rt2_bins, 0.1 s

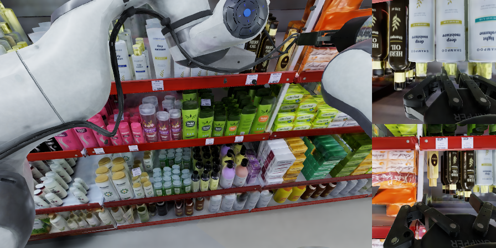R 430 -444 810, 94 -5 -34, 5 100 0, 88. L 575 -230 805, 93 -18 -32, 19 98 0, 21. Camera -47 -44 982, 74 -9 -67, -12 -99 0

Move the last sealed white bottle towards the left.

0 128 128 128 128 128 128 1 128 128 128 128 128 128 254
